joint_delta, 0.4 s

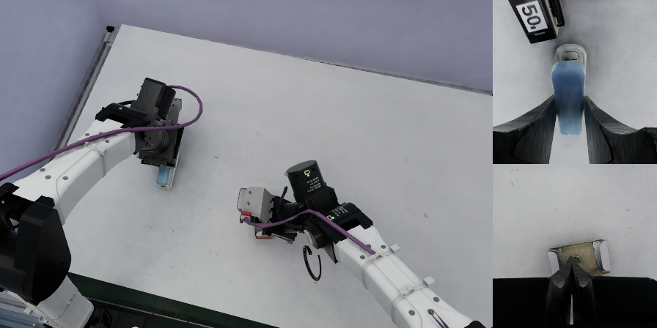R joints 37 106 69 -25 -37 -47, 281 -2 50, -6 69 -72, 100 6 -2, 0. L joints -8 112 81 -45 -2 -11, 382 262 39, 25 2 -97, 7 -100 0, 28. Camera 151 14 763, 34 7 -94, 21 -98 0

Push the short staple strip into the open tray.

R494524517498497494500 L500500500500500500472
